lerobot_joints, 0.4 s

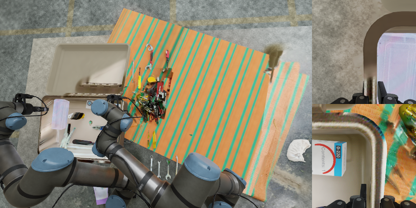R joints -32 -134 -62 -75 91 60, 517 305 114, 0 -1 -100, -4 -100 1, 16. L joints -32 -135 -60 -73 87 60, 540 872 118, 8 -1 -100, -3 -100 1, 16. Camera 461 -1 981, 13 8 -99, 1 -100 -8
{"right_j1.pos": -31.9, "right_j2.pos": -133.6, "right_j3.pos": -61.7, "right_j4.pos": -74.9, "right_j5.pos": 91.5, "right_j6.pos": 60.2, "right_grip.pos": 18, "left_j1.pos": -31.8, "left_j2.pos": -134.8, "left_j3.pos": -60.3, "left_j4.pos": -73.0, "left_j5.pos": 87.4, "left_j6.pos": 59.9, "left_grip.pos": 18}

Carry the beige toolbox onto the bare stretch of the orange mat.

{"right_j1.pos": -31.8, "right_j2.pos": -133.1, "right_j3.pos": -61.9, "right_j4.pos": -74.5, "right_j5.pos": 91.3, "right_j6.pos": 60.3, "right_grip.pos": 0, "left_j1.pos": -31.8, "left_j2.pos": -134.4, "left_j3.pos": -60.2, "left_j4.pos": -72.9, "left_j5.pos": 87.4, "left_j6.pos": 59.8, "left_grip.pos": 0}
